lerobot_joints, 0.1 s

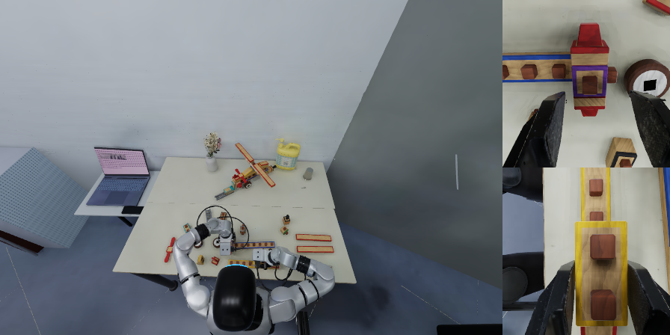R joints -53 -72 56 -41 47 50 33, 189 -74 64, 1 50 -86, 100 -2 0, 31. L joints -97 49 -96 12 3 -39 -67, 278 89 79, -1 0 -100, -5 100 0, 50. Camera -57 -44 1066, 65 2 -76, 3 -100 -1
{"right_j1.pos": -52.6, "right_j2.pos": -72.3, "right_j3.pos": 56.1, "right_j4.pos": -41.4, "right_j5.pos": 46.8, "right_j6.pos": 50.5, "right_j7.pos": 32.5, "right_grip.pos": 38, "left_j1.pos": -97.4, "left_j2.pos": 48.7, "left_j3.pos": -95.9, "left_j4.pos": 11.6, "left_j5.pos": 3.1, "left_j6.pos": -39.5, "left_j7.pos": -67.3, "left_grip.pos": 60}

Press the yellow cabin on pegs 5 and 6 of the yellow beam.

{"right_j1.pos": -51.8, "right_j2.pos": -71.6, "right_j3.pos": 57.1, "right_j4.pos": -40.6, "right_j5.pos": 45.4, "right_j6.pos": 49.7, "right_j7.pos": 32.1, "right_grip.pos": 0, "left_j1.pos": -97.4, "left_j2.pos": 48.7, "left_j3.pos": -95.9, "left_j4.pos": 11.6, "left_j5.pos": 3.1, "left_j6.pos": -39.5, "left_j7.pos": -67.3, "left_grip.pos": 59}
